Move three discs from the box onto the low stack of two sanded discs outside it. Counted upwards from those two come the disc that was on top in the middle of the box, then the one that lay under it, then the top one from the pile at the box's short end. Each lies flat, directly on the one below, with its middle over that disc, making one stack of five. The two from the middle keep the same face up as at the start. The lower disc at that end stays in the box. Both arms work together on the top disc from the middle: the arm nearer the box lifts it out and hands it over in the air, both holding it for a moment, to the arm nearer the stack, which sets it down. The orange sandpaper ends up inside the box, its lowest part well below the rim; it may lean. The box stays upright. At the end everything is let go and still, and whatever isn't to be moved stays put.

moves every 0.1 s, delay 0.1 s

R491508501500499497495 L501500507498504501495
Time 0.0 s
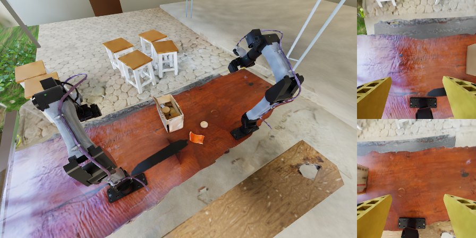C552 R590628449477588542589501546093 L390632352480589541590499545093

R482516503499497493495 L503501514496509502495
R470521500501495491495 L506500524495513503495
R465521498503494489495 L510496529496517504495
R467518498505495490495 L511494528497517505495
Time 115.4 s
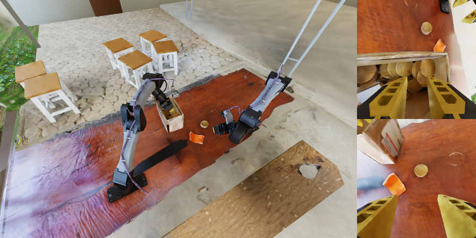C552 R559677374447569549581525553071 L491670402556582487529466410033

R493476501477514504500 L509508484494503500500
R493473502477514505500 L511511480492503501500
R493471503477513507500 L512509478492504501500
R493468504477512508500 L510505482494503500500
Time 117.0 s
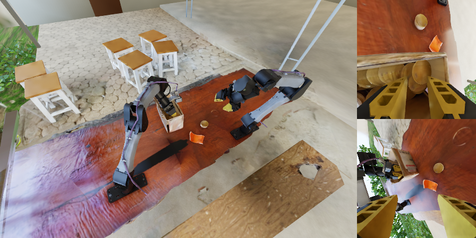C552 R556641385437573525573567486071 L495676396553582478526459412032

R497483498491501508500 L502508490495501501500
R498483498491501508500 L502507491495501500500
R497484497492501507500 L502507491495501500500
R496487496493500506500 L502507491495501500500
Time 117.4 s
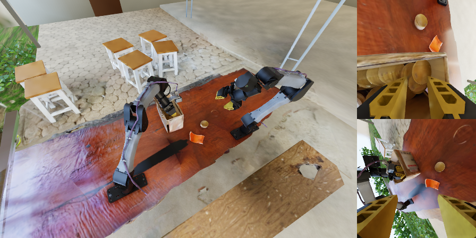C552 R557638386435572524570569482071 L495676396553582478526459412032

R495490495494499505500 L502507491495500500500
R493493495495499504500 L502507491495500501500
R491495494497498504500 L502506492495501501500
R490495494497499504500 L503501496
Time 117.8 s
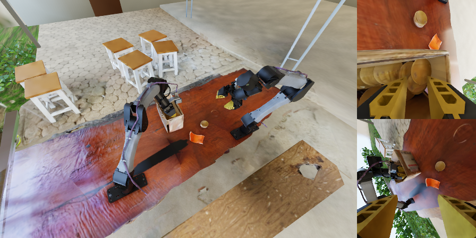C552 R557638386435572523570569481071 L494677394552582476526457414032

R490495494497499504500 L503500496
R491495495497499504500 L502500496
R491495495497499504500 L502500496
R491494495497499504500 L502500496
R491494495497499504500 L502500496
R491494495497499504500 L502500496
R491494495497499504500 L502500496
R491494495497499504500 L502500496
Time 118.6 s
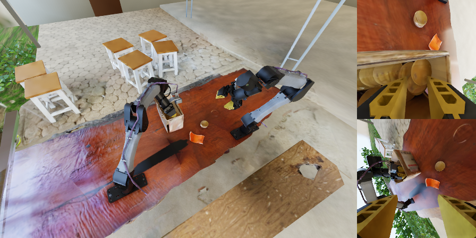C552 R557638386435572523570569481071 L495677394552582475526457414032

R491494495497499505500 L502500496
R492493496497499505500 L502500496
R493493496497499505500 L502500496
R494494497497499504500 L502500496
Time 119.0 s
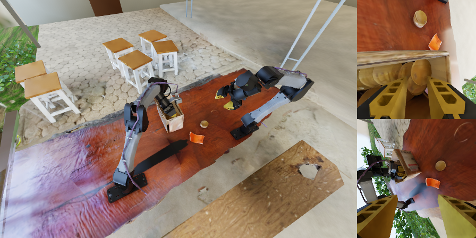C552 R556638385435572522570569481071 L495677394552582475526457414032

R494494497497499504500 L502500496
R494494497498499504500 L501500497
R494494497498500504500 L501500497
R495494498498500504500 L501500498
